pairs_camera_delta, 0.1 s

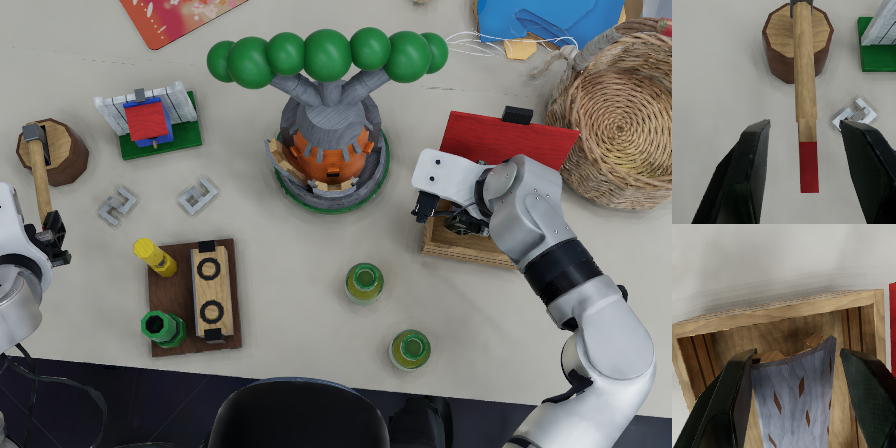R 147 -21 903, -25 7 97, 36 -92 16, 45. L -333 -6 826, -17 -50 85, 97 -23 5, 37. Camera 917, 0 -24 -97

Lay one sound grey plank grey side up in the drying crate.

R: position x=+1 y=+8 z=+15 rotation rx=-0.1 ry=-0.1 rz=-0.2 grip=-9 | L: position x=+0 y=+0 z=+0 rotation rx=+0.0 ry=+0.0 rz=+0.1 grip=+1
